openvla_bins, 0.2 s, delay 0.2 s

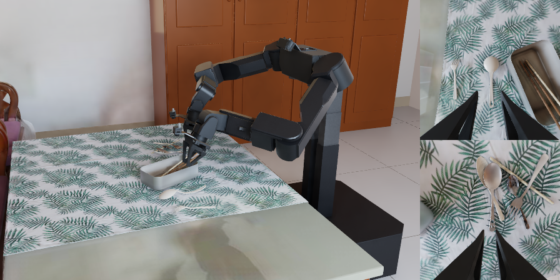R -98 -8 2078, -28 90 34, 2 -35 94, 20. L -81 77 1696, -45 89 9, -37 -28 88, 40. Camera 782, 0 -94 -34

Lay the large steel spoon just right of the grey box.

128 132 130 128 128 128 51 128 128 128 128 128 128 104
